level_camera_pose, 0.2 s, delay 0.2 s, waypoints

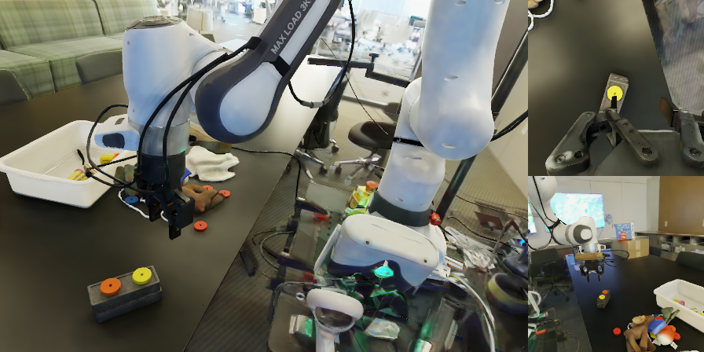R -129 403 442, 0 100 1, 76 0 -65, 56. Camera 604, 7 52 85, 99 -14 0
R468601360500600501576500435056

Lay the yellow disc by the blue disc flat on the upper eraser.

done
